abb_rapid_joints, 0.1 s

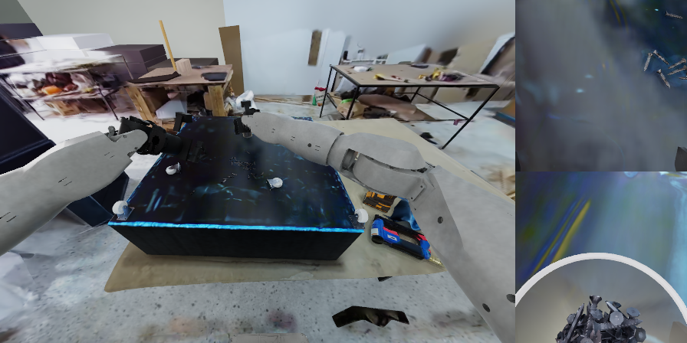R joints -83 -8 88 52 -104 -25 -37, 896 112 51, 80 17 -57, 21 -98 0, 84. L joints 57 72 -52 -115 98 52 -22, 620 281 110, 65 -30 -70, -42 -91 -1, 89. Torso joints -52. Base. Head 0 43. Camera 157 62 449, 72 0 -69, -1 -100 -1
T_ROB_R: MoveAbsJ [-83.0,-7.6,88.4,52.3,-103.9,-25.2,-36.5], vmax, fine, tool0;
T_ROB_R: g_MoveTo 84.1;
T_ROB_L: MoveAbsJ [56.7,72.4,-52.0,-114.8,98.4,52.3,-22.0], vmax, fine, tool0;
T_ROB_L: g_MoveTo 89.3;
Set_torso [-52.2];
Set_base [0.0,0.0,0.0];
Set_head [0.0,43.3];

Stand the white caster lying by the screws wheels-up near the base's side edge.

T_ROB_R: MoveAbsJ [-83.0,-7.8,88.4,53.2,-104.0,-25.2,-37.6], vmax, fine, tool0;
T_ROB_R: g_MoveTo 84.5;
T_ROB_L: g_MoveTo 89.2;
